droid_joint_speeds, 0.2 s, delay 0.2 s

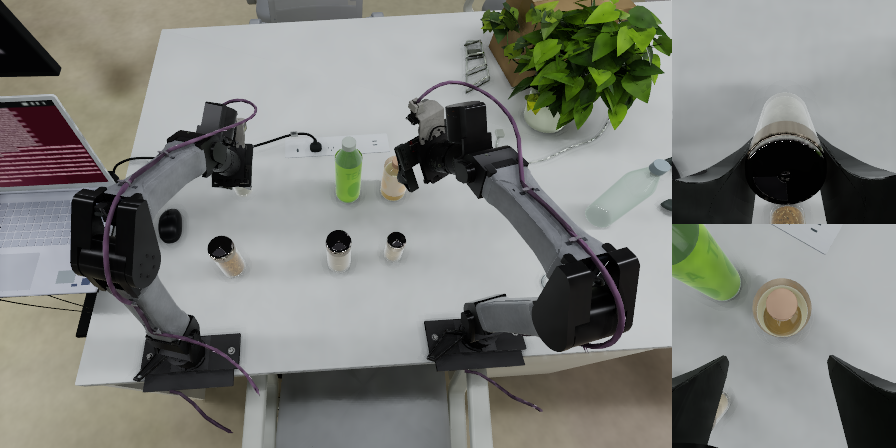R joints 12 74 59 -27 -14 -12, 340 -207 172, 65 38 -66, 50 -87 0, 87. L joints -16 101 75 -37 -3 -9, 385 209 85, 45 -6 -89, -10 -99 2, 44. Camera -149 -9 853, 47 -1 -88, -6 -100 -2

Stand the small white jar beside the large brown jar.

[0.00, 0.00, 0.00, 0.00, 0.00, 0.00, 0.01, -0.45, -0.17, -0.15, -0.26, -0.38, -0.84, 1.00]
